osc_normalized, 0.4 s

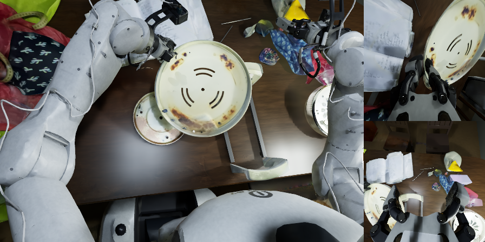R 560 -253 323, 82 10 -56, 14 -99 2, 120. L 529 59 157, 18 -64 -75, -80 -53 26, 4. Camera 158 205 858, 22 -22 -95, -6 -97 22

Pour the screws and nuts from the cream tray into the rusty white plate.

[0.000, 0.000, 0.000, 0.000, 0.000, 0.000, -1.00, 0.045, 0.033, -0.022, -0.022, -0.039, -0.047, 1.00]
